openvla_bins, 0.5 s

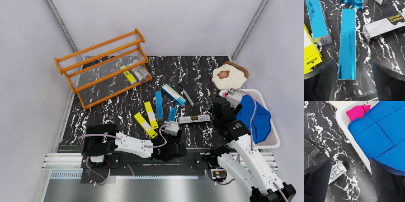R 358 38 843, 46 -44 77, 86 42 -28, 67. L 101 159 897, 28 -61 74, 96 22 -18, 63. Camera 941, -2 -51 -86

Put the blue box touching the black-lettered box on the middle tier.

128 128 128 128 128 127 205 128 128 128 128 128 128 190
